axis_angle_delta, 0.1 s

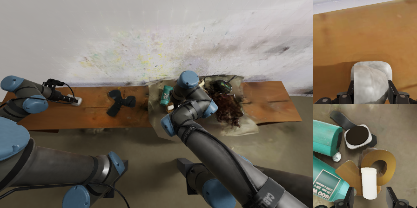R 450 -159 112, 0 1 -100, -96 -27 0, 51. L 522 565 53, 13 -13 -98, -21 -97 10, 49. Camera 226 -33 757, 34 -2 -94, -3 -100 1

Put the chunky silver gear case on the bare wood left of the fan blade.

right position: 0.0 0.0 0.0; gripper: 5.2
left position: 0.0 0.1 -1.8; gripper: 0.8
